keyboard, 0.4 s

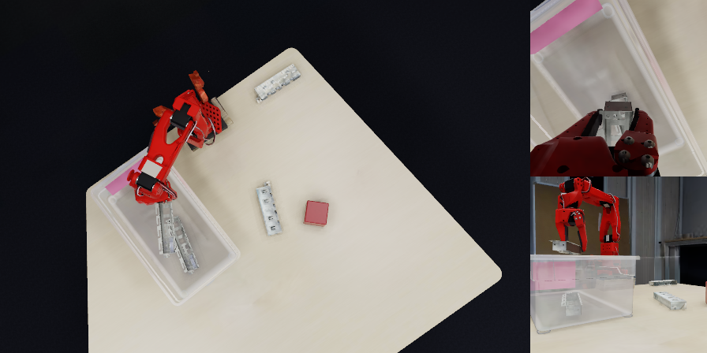R -214 1304 191, -2 100 -5, 99 2 14, 30. Camera 1436, 0 98 18, 100 0 0

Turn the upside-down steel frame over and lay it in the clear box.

> a25 f37 w13 q2 j1 x22
